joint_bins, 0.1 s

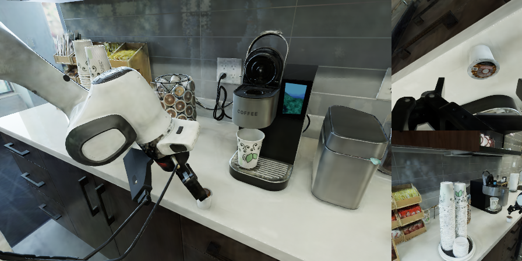R joints -18 0 -12 -143 0 169 -1, 499 -286 95, 37 -21 -90, 50 87 0, 88. Camera 178 -533 478, 70 53 -47, 59 -81 -3

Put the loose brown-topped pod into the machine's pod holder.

128 128 128 128 128 128 128 255
